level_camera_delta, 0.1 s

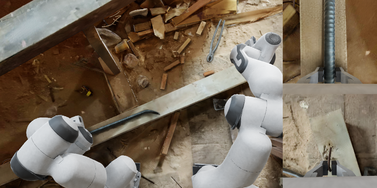R 485 1188 466, 0 100 1, 9 1 -100, 7. L -459 1259 73, 3 100 -6, -34 7 94, 21. Camera 1317, -10 97 24, 99 10 0

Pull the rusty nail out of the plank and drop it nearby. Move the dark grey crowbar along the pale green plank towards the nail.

R497500496498500500493 L497468503503499502490
